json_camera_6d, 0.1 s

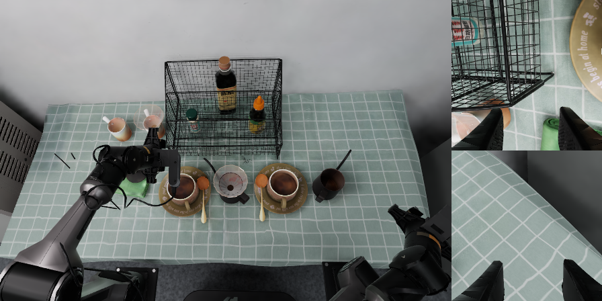R 457 157 645, 56 -20 80, 70 63 -34, 36. L -175 9 789, 20 -6 98, -6 100 7, 32. Camera 873, -5 -43 -90
{"right": {"position": [0.457, 0.157, 0.645], "rotation": [0.441, -0.749, -0.495, 0.698, 0.633, -0.336], "gripper": 0.036}, "left": {"position": [-0.175, 0.009, 0.789], "rotation": [0.978, 0.072, -0.194, -0.060, 0.996, 0.069], "gripper": 0.032}}

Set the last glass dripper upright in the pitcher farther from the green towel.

{"right": {"position": [0.457, 0.157, 0.645], "rotation": [0.441, -0.749, -0.494, 0.698, 0.632, -0.336], "gripper": 0.036}, "left": {"position": [-0.196, -0.013, 0.799], "rotation": [0.980, -0.004, -0.201, 0.020, 0.997, 0.077], "gripper": 0.032}}
